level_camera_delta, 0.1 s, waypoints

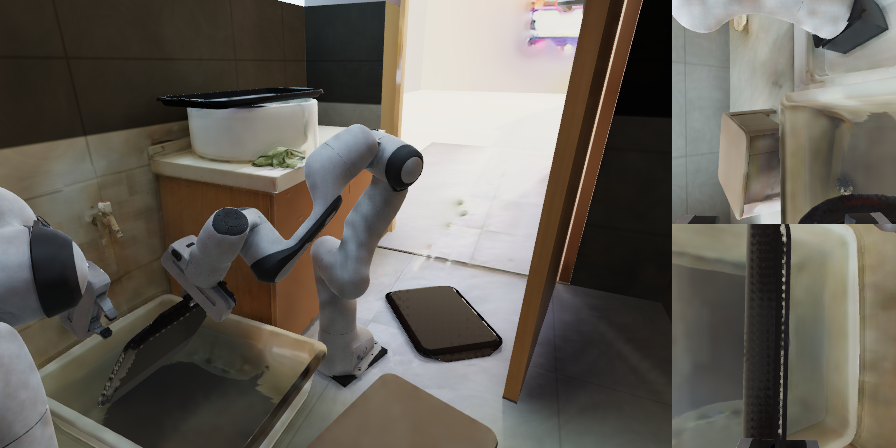R -349 516 799, -51 81 29, -72 -58 38, 3. L -469 496 673, 76 53 -37, -48 85 24, 54. Camera 864, 0 38 93, 100 0 0

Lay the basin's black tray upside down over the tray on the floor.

R510445494496498496497 L480509449501503504501
